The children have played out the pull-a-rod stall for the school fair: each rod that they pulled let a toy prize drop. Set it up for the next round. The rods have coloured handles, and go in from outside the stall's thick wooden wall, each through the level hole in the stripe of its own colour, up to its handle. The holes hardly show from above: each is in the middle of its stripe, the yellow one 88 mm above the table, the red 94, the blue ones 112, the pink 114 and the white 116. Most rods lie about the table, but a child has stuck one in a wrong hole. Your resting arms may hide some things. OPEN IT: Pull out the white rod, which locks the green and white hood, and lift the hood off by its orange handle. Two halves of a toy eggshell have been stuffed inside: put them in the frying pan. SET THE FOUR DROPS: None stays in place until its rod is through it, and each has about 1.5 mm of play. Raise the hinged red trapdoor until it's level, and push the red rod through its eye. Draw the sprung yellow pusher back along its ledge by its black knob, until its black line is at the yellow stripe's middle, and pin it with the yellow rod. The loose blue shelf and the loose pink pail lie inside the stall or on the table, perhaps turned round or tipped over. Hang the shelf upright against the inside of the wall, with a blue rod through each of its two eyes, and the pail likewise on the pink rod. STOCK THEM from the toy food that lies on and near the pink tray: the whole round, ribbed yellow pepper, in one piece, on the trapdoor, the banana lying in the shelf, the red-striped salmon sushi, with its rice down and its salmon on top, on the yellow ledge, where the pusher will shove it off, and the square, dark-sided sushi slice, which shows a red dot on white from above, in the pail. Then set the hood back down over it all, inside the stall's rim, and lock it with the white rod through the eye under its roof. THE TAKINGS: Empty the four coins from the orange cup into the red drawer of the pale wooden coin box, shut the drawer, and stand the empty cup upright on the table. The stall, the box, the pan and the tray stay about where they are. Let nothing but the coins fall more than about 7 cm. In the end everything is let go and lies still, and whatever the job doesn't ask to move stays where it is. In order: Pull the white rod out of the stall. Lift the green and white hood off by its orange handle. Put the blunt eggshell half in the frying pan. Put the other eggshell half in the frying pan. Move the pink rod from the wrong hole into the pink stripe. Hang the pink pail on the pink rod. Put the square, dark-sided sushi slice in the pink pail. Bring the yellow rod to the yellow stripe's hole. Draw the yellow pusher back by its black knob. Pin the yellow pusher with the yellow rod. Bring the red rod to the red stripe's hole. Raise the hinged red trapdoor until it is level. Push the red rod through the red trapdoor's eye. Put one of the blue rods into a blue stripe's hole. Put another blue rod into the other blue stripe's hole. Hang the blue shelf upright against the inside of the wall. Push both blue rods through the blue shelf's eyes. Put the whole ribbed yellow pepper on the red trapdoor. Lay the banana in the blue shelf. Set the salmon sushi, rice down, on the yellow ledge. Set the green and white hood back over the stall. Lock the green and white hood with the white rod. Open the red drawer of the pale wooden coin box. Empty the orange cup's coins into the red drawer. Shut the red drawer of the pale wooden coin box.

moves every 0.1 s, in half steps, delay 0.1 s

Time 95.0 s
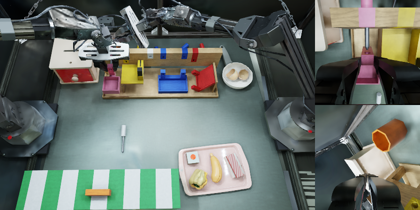C564 R460662397413549499456424548000 L464662364501599514400501499019

R500512496 L500508509
R499512498 L500506511
R498512495 L499506512
R498512495 L499506512
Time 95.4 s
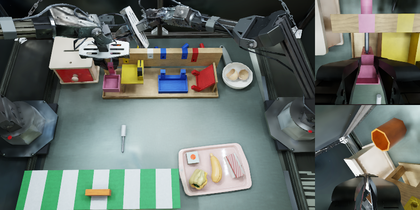C564 R460662397413550498456424549000 L464662366501599514400501499019

R498512496 L499506507
R499512498 L502506504
R499512498 L501506502
R500510500 L501506502
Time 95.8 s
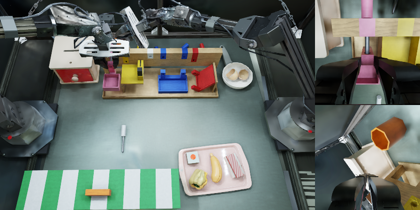C564 R460662396413550498456425548000 L464662367501599514400501499019

R500508500 L501506502
R500508500 L498506501
R500508500
R499504498
hold
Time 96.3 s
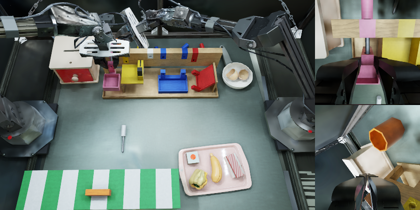C564 R460663396413550498455425549000 L464663367501599514400501499019

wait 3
R499496498503500501500 L501500508
R499492498 L500500515
R501496497 L500500524
R502502495 L501500526
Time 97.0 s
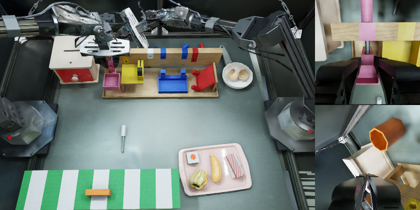C564 R460663396413550498456425548000 L464663369500599514400500499019

R503502497 L501498526
L500498524
L495508513
R504496498 L491520504499502503490
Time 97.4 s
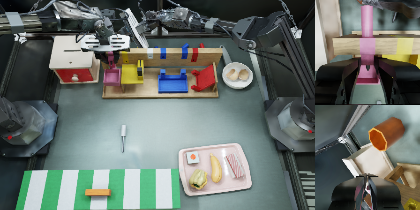C564 R460663396413550498456424548000 L463663373500599514400500499019

R504496498 L496520502498502501490
R502494499 L501518502500500500490
R500490500 L501518502
R501490502 L498518501
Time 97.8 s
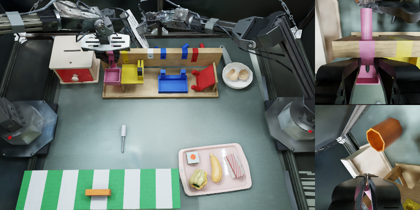C564 R460664395414550498455425548000 L464664374501599514400501499019

R501490502 L498518501
R501492502 L500518500
R498488501 L498518501
R500490500 L500516500
R500490500 L498518501
R501492502 L498516501
R498496501 L497516499
L498516501
L498518501
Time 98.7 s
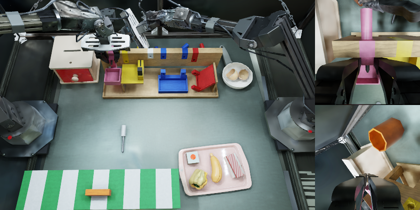C564 R460663396413550499456424548000 L464664374501599514400502499019

L498518501
L498518501
L498518501
L498516501
L498518501
L498518501
L497516499
L498518501
L497516499
L503498501502502499490
L510478507505502496490
R503498525497502499500 L507482506503502497514
R506492552497504499500 L506486504503502497513
R527468541504498494500 L506488504503500497510
R551454525508494488500 L501490502
R590444486519480478500 L504468494501502497500
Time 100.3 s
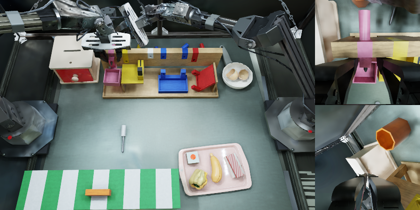C564 R461659398414551497454425547000 L465663374502599514400502500030

R620438450527468472500 L507446486501504497500
R643454432526464466500 L524440476497502497522
R652466429524464461500 L545444469494500496522
R656470437523472454500 L586464448487498495512
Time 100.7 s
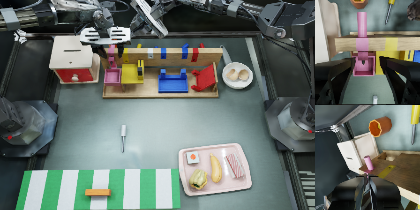C564 R476649390423563491438427529000 L466656374503599514400503500040

R657472440523476448500 L617482434481496493500
R664476455522482442500 L632496419476496491500
R669480466524484437500 L635500409476498491500
R670476478524484430500 L628502399475498494500
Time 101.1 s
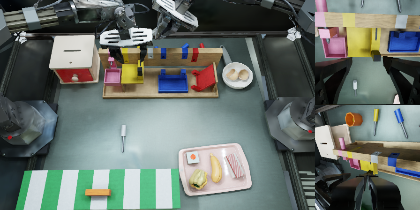C564 R505639378449585491414449505000 L486651363509600503400509496052

R667468486523486424500 L621508393475498494500
R640476490515486430500 L612514384474500496500
R613480489509488441500 L605518378474500496500
R569494498505494463500 L596528372476500500500
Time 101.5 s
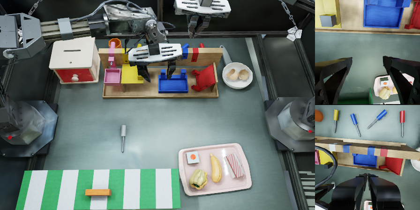C564 R531633374488599499401488491000 L508654346512599489401511492052

R532502503503500481500 L590532368476502500500
R512506508501502493500 L578538362475502503500
R506510508 L570542359475502503500
R506508508 L559544357476500504500
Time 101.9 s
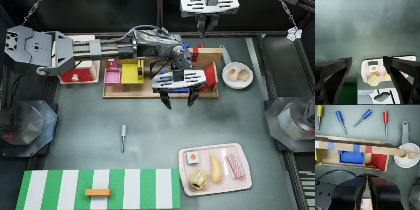C564 R537631373498600500401498489000 L524661325512596475401509490052

R506508508 L554544355476500504500
R503508507 L536540385480500505500
R503508507 L521536420485498507500
R502508505 L510516458491498504500
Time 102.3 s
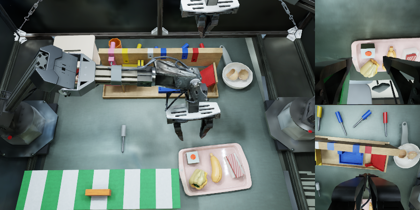C564 R537631373498600501401499489000 L532670303508593463401504489052

R502508504 L505500482
R502508504 L501490488
R501508502 L502488490
R501508502 L498492490
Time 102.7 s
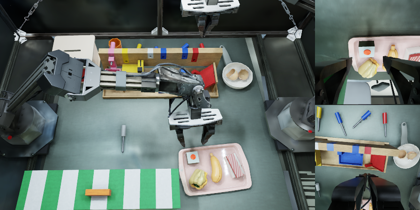C564 R538631374499600501401499489000 L533673301507592461401503488052

R500506500 L499488492
L499490494
L499492494
L500492496
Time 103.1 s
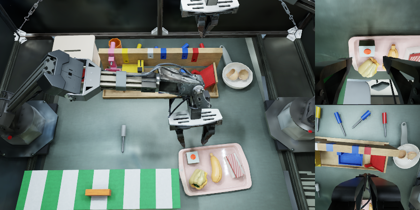C564 R538632374499600500401499489000 L533673300507592461401502488052

L501492497
L500492496
L501492497
L502494499
L500494500
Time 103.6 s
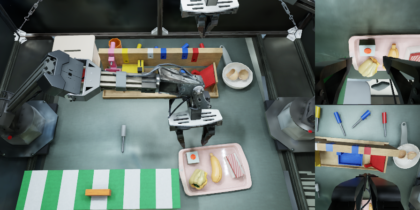C564 R538632374499600500401499489000 L533673300507592461401502488052

L500494500
L500496500
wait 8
L503518477496500502500
L508536455493500503500
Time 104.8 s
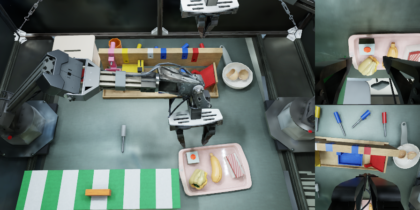C564 R538632374499600500401499489000 L533672300508592460401503488052

L502564455494502507500
L495586465497502508500
L500578480500500504500
L502566490
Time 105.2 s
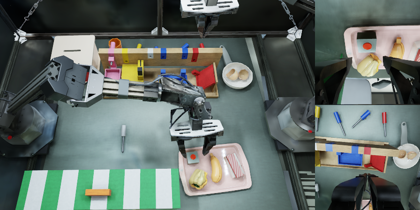C564 R538632374499600500401499489000 L534678293507590458401502488052

L501548497
L496538502
L498526501
L496524502
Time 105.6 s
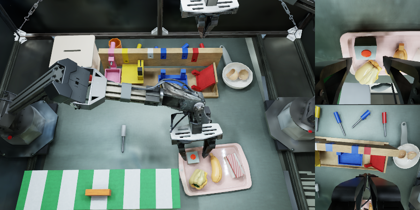C564 R538632374499600500401499489000 L535682292507590458401502488052

L496524502
L496524502
L498516501
L498508501
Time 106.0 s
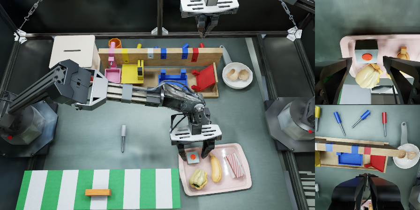C564 R538632374499600500401499489000 L534684292506591458401501488052

hold
hold
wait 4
L501500502499498498494
L500500500499498498494
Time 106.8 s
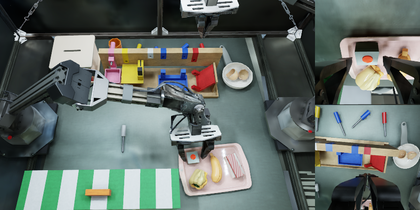C564 R538632374499600500401499489000 L534685292505591458401500488052

L498500501500498500489
L497498499500500500489
L498496501500500500489
L499496503500500500489
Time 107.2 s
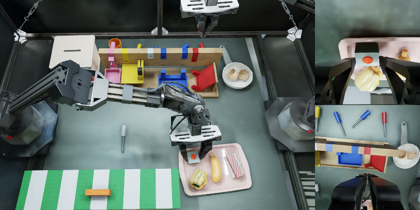C564 R538632374499600500401499489000 L534686292506590458401501487038

L500496500500500500489
L500494500500500500494
L498498501500500500494
L505462502501500497494
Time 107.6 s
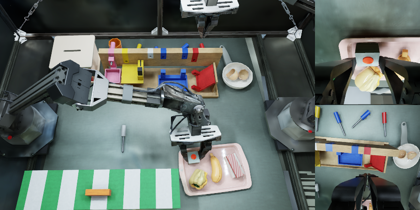C564 R538632374499600500401499489000 L534686292506590458401501487036

L510428502501500493504
L501406541503498492500
L488404580504498494500
L471416616505498498500
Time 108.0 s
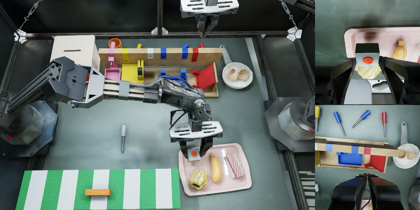C564 R538632374499600500401499489000 L533676294507591458401502489036

L456432640506498499500
L444438639508500499500
L435440628506502499500
L426442619506502499500
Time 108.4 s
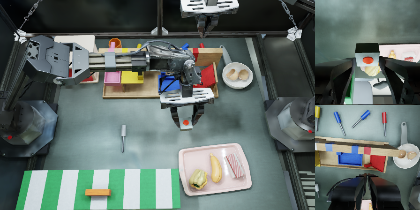C564 R538632374499600500401499489000 L525664316507592462401504489036

L417444614506504499500
L411446610506502499500
L404448604505502502500
L397454597
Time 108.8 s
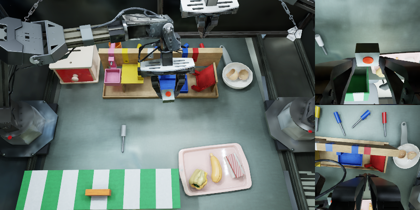C564 R538632374499600500401499489000 L513654333507593464400505492036

L388458592503502503500
L380474584503502503500
L373486579502502505500
L376518565502502505500
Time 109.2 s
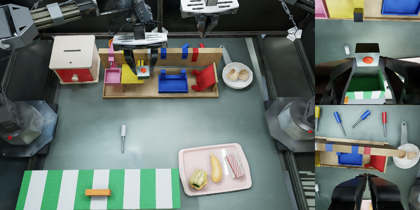C564 R538632374499600500401499490000 L491645351506594467400504495036

L378544555500502504500
L401554538
L420552527500500504500
L443554515
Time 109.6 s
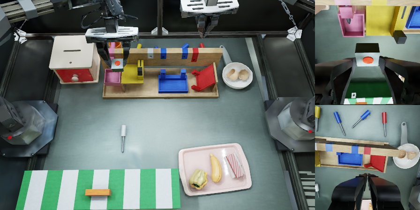C564 R538632374499600500401499490000 L470650359504594467400503497036

L457562511499502503500
L479570512497502503500
L495572518495502504500
L502556514495502504500
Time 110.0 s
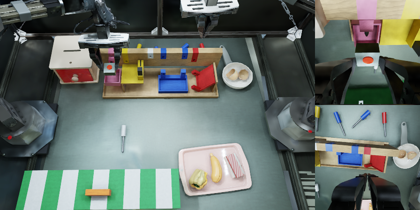C564 R538632374499600500401499490000 L464657360504595468400503499036

L499536507496500506500
L497524503496500506500
L497520503495500504500
L496520502495500504500
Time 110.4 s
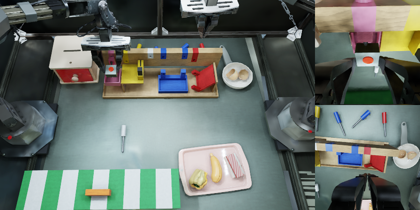C564 R538632374499600500401499490000 L464662361503594467400503500036

L497520503
L499514503
L499508503
hold
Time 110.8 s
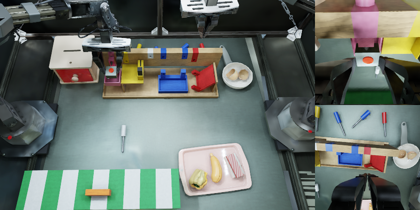C564 R538632374499600500401499490000 L464664361501594466400501500036

hold
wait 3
L502508499
L504518498
L502524499
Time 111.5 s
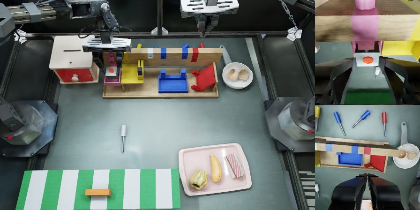C564 R538632374499600500401499490000 L464665362501594466400501500036

L497526499
L497518497
L498510496
L498504496
